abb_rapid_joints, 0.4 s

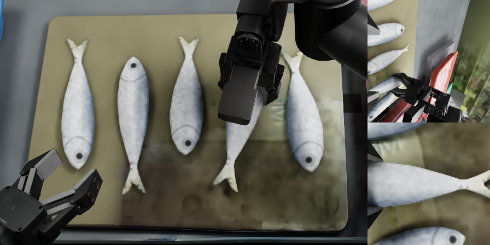R joints -67 -15 81 -60 21 -31 81, 453 -24 841, -13 3 -99, 25 97 0, 55. L joints 55 23 30 -152 51 32 -17, 290 217 988, 79 -52 -33, -41 -84 36, 76. Camera 153 -2 1624, 30 11 -95, 3 -99 -10
T_ROB_R: MoveAbsJ [-67.5,-14.7,81.0,-59.7,21.0,-31.2,80.7], vmax, fine, tool0;
T_ROB_R: g_MoveTo 55.4;
T_ROB_L: MoveAbsJ [54.6,23.3,29.8,-152.2,51.0,32.3,-16.7], vmax, fine, tool0;
T_ROB_L: g_MoveTo 76.0;

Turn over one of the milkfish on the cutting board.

T_ROB_R: MoveAbsJ [-68.1,-15.6,78.4,-60.4,14.3,-29.2,85.8], vmax, fine, tool0;
T_ROB_R: g_MoveTo 48.7;
T_ROB_L: MoveAbsJ [52.9,23.9,26.9,-151.3,52.1,31.2,-16.3], vmax, fine, tool0;
T_ROB_L: g_MoveTo 75.3;
